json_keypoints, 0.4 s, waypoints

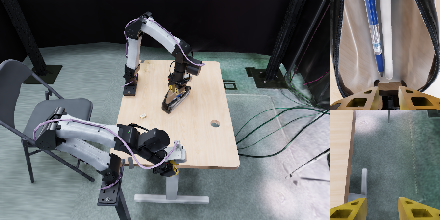R 265 -312 140, 69 0 -72, -1 -100 -1, 29. L 264 168 90, -12 -13 -98, 78 -62 -2, 19. Camera 241 -775 953, -2 68 -73, 100 4 0
{"right": {"points": [182.5, -312.1, 226.5, 265.4, -287.3, 139.8, 265.1, -336.4, 139.4]}, "left": {"points": [278.7, 183.2, 208.3, 279.4, 156.2, 89.8, 249.2, 180.2, 90.4]}}

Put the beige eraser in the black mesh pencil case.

{"right": {"points": [182.3, -312.3, 226.4, 265.0, -286.8, 139.6, 265.4, -336.4, 139.5]}, "left": {"points": [262.8, 174.1, 247.2, 260.6, 147.2, 128.8, 236.3, 176.0, 128.7]}}
